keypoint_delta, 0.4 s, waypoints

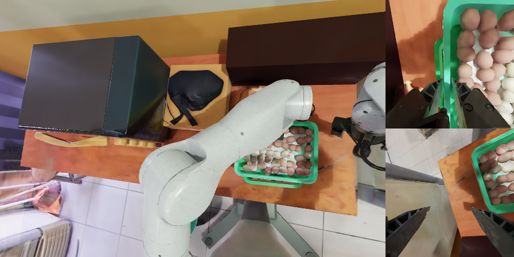R 266 637 38, 20 95 -23, -88 28 39, 81. L 68 750 117, 0 100 -1, -9 -1 -100, 17. Camera 855, -29 95 14, 96 30 0

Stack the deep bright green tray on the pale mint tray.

R500500500504498498496501502 L500435500496501478501500526
